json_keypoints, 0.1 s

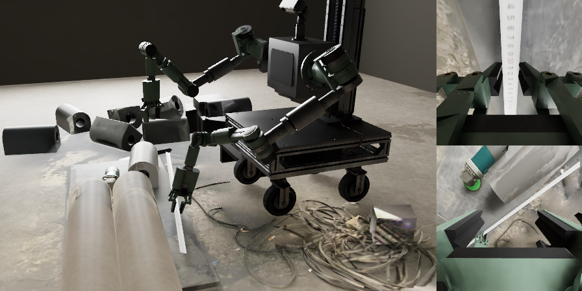R 560 -285 363, 3 2 -100, -76 -65 -4, 75. L 539 59 58, 27 -5 -96, 95 -17 28, 24. Camera 938 1676 956, -32 -88 -34, -94 34 0
{"right": {"points": [556.1, -287.0, 482.7, 596.2, -253.5, 364.6, 524.0, -315.8, 360.9]}, "left": {"points": [506.6, 65.5, 173.5, 560.1, 55.5, 64.3, 518.3, 62.9, 52.1]}}

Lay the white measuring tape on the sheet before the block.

{"right": {"points": [556.6, -288.1, 480.3, 594.9, -253.5, 361.9, 523.7, -316.9, 358.8]}, "left": {"points": [511.4, 40.0, 160.4, 553.5, 31.4, 47.9, 534.6, 34.8, 42.3]}}
